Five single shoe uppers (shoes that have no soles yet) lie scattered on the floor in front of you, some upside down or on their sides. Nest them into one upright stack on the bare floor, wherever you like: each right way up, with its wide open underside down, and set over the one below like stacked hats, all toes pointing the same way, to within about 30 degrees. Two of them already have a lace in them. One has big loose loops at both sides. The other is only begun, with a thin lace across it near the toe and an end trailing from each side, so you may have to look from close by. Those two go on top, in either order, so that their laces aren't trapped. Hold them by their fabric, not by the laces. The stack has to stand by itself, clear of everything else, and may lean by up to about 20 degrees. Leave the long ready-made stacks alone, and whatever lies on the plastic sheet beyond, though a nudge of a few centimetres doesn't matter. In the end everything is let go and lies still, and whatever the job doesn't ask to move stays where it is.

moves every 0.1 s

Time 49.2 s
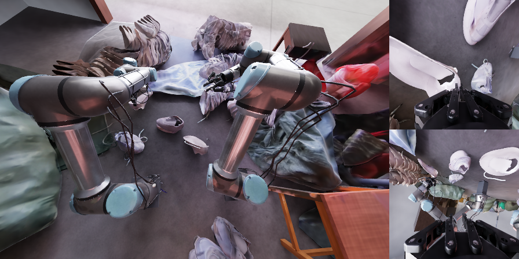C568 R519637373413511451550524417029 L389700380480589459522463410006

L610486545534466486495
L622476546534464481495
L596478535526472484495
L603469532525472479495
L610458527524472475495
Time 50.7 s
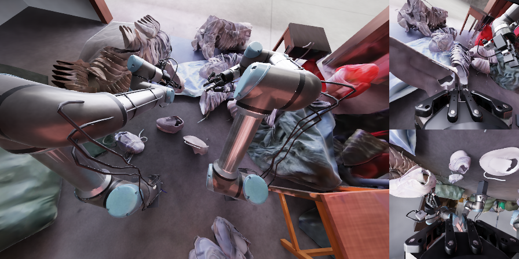C568 R519637373413511451550524417029 L482656389562574524566467432006

L566427451499498470495
L563425444498500470495
L557428440497502471495
L548435441497504475495
L537447448497504480495
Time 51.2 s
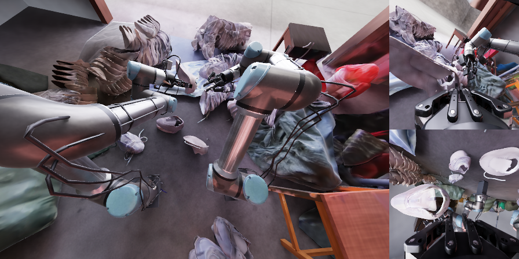C568 R519637373413511451550524417029 L498637375580555523554449433006

L526462460498504485495
L516475474498502491495
L508486485499501495495
L504493493
L502496497
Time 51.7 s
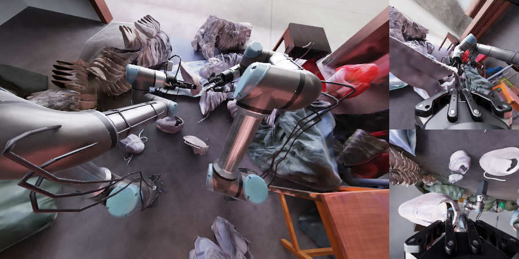C568 R519637373413511451550524417029 L504627366587545520546441433006

L501498499
hold
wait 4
R495500497499500500500
R490500493
R486500490498500501500
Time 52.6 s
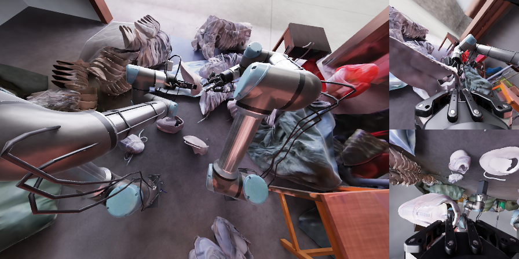C568 R519637373413511451550523416029 L505627365587545520546441433006

R483500488
R483500489
R485500491
R486501492
R488501493
